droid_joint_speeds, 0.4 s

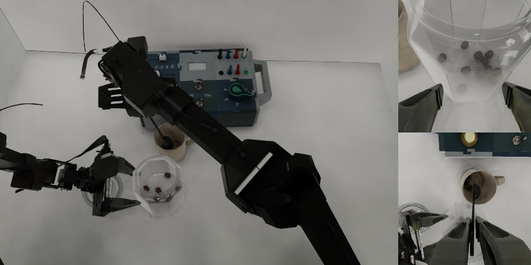R joints 49 44 -49 -10 95 43, 380 107 225, 12 -9 -99, 10 -99 10, 2. L joints 5 26 50 -80 56 161, 271 148 56, 6 -80 -59, -100 -10 3, 66. Camera -4 -13 869, 47 1 -88, 3 -100 0

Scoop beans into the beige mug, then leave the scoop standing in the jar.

[-0.06, -0.41, 0.14, 0.20, 0.08, -0.07, 1.00, 0.00, 0.00, 0.00, 0.00, 0.00, 0.00, 0.00]
